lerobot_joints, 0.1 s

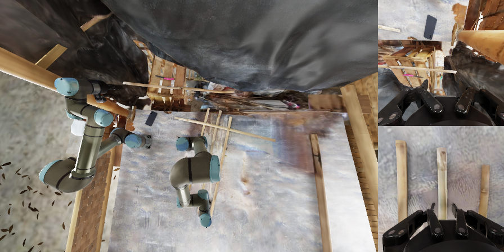R joints -82 -74 120 -137 -90 -161, -463 -410 31, 0 0 -100, 18 98 0, 50. L joints 72 -127 111 -103 -82 -16, 374 271 420, 48 0 -88, -1 100 0, 88. Camera 21 -292 1103, 15 4 -99, 6 -100 -3
{"right_j1.pos": -82.3, "right_j2.pos": -73.7, "right_j3.pos": 120.1, "right_j4.pos": -136.6, "right_j5.pos": -89.9, "right_j6.pos": -161.2, "right_grip.pos": 57, "left_j1.pos": 71.9, "left_j2.pos": -126.9, "left_j3.pos": 111.4, "left_j4.pos": -102.9, "left_j5.pos": -81.5, "left_j6.pos": -16.0, "left_grip.pos": 100}

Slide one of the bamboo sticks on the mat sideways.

{"right_j1.pos": -82.3, "right_j2.pos": -72.8, "right_j3.pos": 120.5, "right_j4.pos": -137.8, "right_j5.pos": -89.9, "right_j6.pos": -161.2, "right_grip.pos": 57, "left_j1.pos": 71.9, "left_j2.pos": -126.9, "left_j3.pos": 111.4, "left_j4.pos": -102.9, "left_j5.pos": -81.5, "left_j6.pos": -16.0, "left_grip.pos": 100}
